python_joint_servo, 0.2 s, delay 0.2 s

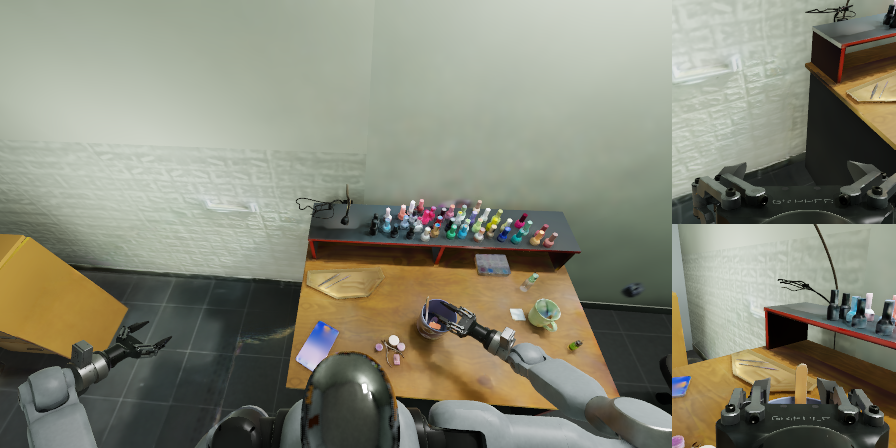R joints -52 -8 -34 102 76 40 -33, 403 -327 189, 67 72 -20, 73 -68 0, 48. L joints 135 -39 -113 -91 -41 24 75, 307 589 284, 73 -39 -57, -47 -88 0, 102. Camera -69 2 1272, 62 2 -78, 0 -100 -3
right.servo_j([-0.905, -0.135, -0.588, 1.780, 1.327, 0.690, -0.575])
right.gripper.move(0.048)
left.servo_j([2.354, -0.685, -1.967, -1.591, -0.709, 0.416, 1.311])
left.gripper.move(0.102)

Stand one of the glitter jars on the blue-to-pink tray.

right.servo_j([-0.868, -0.206, -0.437, 1.895, 1.195, 0.347, -0.637])
right.gripper.move(0.049)
